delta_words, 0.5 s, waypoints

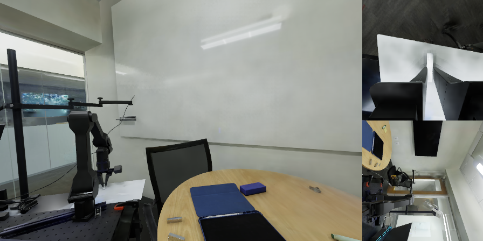R -437 388 764, 0 100 -3, 94 1 33, 8. Camera 436, 0 7 100, 100 4 0

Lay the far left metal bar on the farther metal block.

R right 109 up 108 near 31 cw 26 close 8
